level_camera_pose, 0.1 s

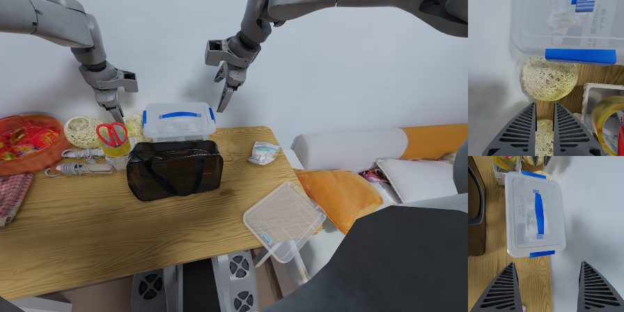R -7 369 636, -27 90 35, -16 -40 90, 119. L -380 505 607, -9 97 23, 35 25 -90, 32. Base. Head -15 49. Camera 633, 10 73 67, 99 -13 0
R498592409473590535484460590119 L405626402491597523535525410032 B500500500 E500500

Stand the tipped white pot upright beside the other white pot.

R498592409473590535484460590120 L406626402491597523536525410033
